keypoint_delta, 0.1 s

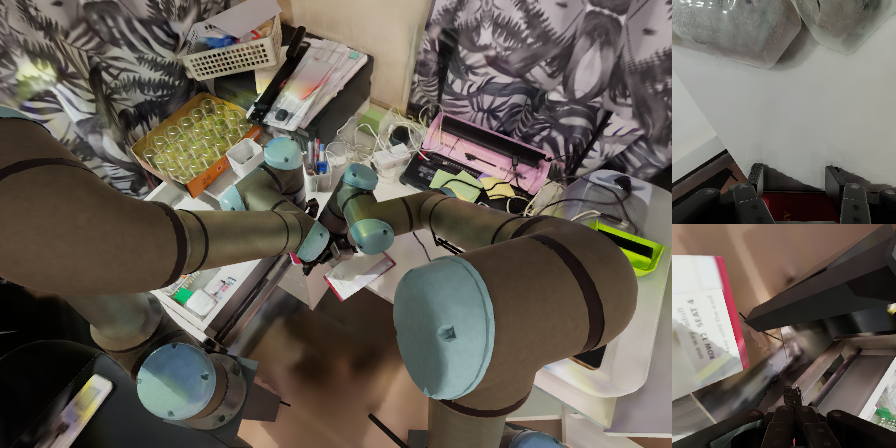R -77 865 361, -43 84 -32, -80 -52 -29, 0. L -112 863 481, 0 100 0, 91 0 41, 54. Camera 873, 0 87 50, 100 0 0

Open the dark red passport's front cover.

R500500500 L501499496495501499503501503
